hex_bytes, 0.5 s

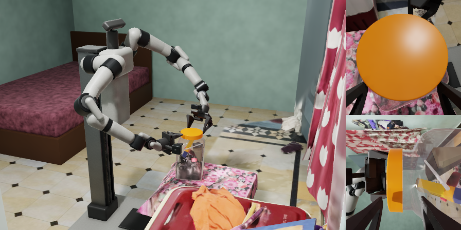R 39 726 1640, 81 2 59, -1 100 -3, 47. L 119 712 1731, -35 74 -58, -86 0 52, 86. Camera 950, 0 34 94, 100 0 0

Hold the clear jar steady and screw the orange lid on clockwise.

8027FE80080080080076E8127B880D6EE7FA9312CA
